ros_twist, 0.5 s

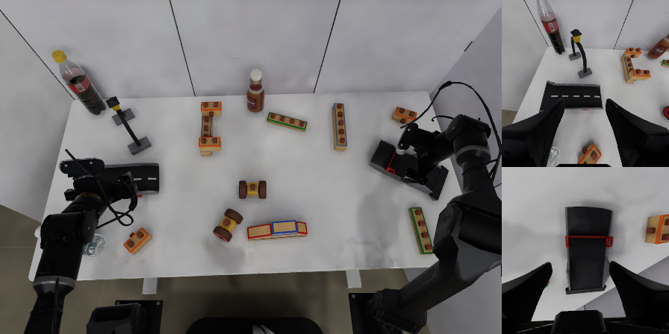R 373 -449 71, 13 4 -99, 85 -52 10, 99. L 300 330 182, 73 6 -69, 8 -100 -1, 68. Camera 2 13 852, 43 -1 -90, -2 -100 0

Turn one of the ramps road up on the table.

right_twist: {linear: {x: -0.003, y: -0.029, z: 0.000}, angular: {x: 0.00, y: -0.01, z: -0.04}}
right_gripper: {position: 0.100}
left_twist: {linear: {x: 0.000, y: 0.000, z: 0.000}, angular: {x: 0.00, y: 0.00, z: 0.00}}
left_gripper: {position: 0.068}
